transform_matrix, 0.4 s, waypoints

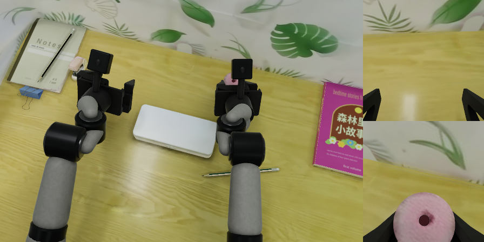R 599 -83 76, 82 17 -55, 21 -98 0, 46. L 543 192 104, 83 -9 -56, -11 -99 0, 79. Camera 209 -34 804, 35 7 -94, 20 -98 0
right matrix: 0.539 0.209 0.816 0.599 0.115 -0.978 0.174 -0.083 0.835 0.000 -0.551 0.076; gripper: 0.046
left matrix: 0.552 -0.106 0.827 0.543 -0.063 -0.994 -0.086 0.192 0.832 -0.005 -0.555 0.104; gripper: 0.079

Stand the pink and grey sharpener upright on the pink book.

right matrix: 0.553 -0.068 0.831 0.574 -0.035 -0.998 -0.058 -0.240 0.833 0.003 -0.554 0.078; gripper: 0.041
left matrix: 0.552 -0.106 0.827 0.543 -0.063 -0.994 -0.086 0.192 0.831 -0.005 -0.556 0.104; gripper: 0.080
